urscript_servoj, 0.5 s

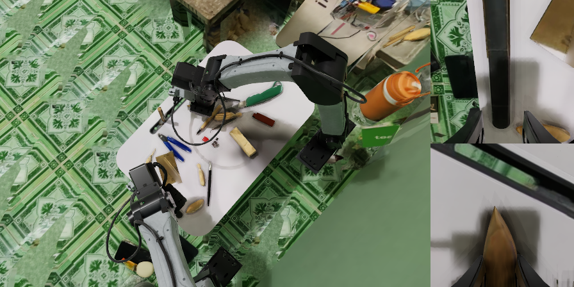R joints 27 115 77 -41 0 -1, 367 -94 14, 18 9 -98, 46 -89 0, 24. L joints -21 82 50 -53 0 -20, 225 191 52, 7 -3 -100, -2 -100 3, 32. Camera 104 130 878, 17 -19 -97, -75 -67 0
servoj([0.4677, 2.0052, 1.3494, -0.7075, -0.0031, -0.0182]) # right
rq_move(192) # right
servoj([-0.3734, 1.4304, 0.8654, -0.9278, 0.0044, -0.3491]) # left
rq_move(173) # left

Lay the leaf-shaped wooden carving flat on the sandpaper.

servoj([0.4752, 1.9319, 1.4046, -0.7454, -0.0055, -0.0287]) # right
rq_move(200) # right
servoj([-0.3212, 1.3251, 0.8606, -0.9939, 0.0428, 0.0346]) # left
rq_move(172) # left
